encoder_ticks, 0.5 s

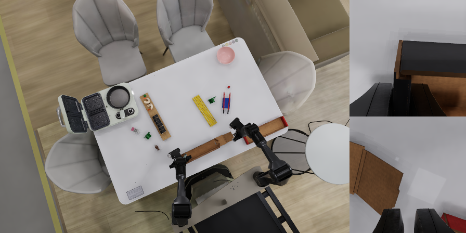R joints 2 94 -70 5 65 -20, 324 -265 96, 5 9 -99, 35 -94 -7, 7. L joints -24 107 -69 -3 55 -24, 309 150 40, 0 -1 -100, 2 -100 1, 8. Camera 401 135 1497, 13 -5 -99, -42 -91 -1
2066,3123,1250,2105,2783,1823,7,1771,3263,1268,2014,2670,1773,8

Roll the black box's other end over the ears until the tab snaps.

2008,3160,1280,2119,2754,1966,0,1771,3263,1268,2014,2670,1773,0
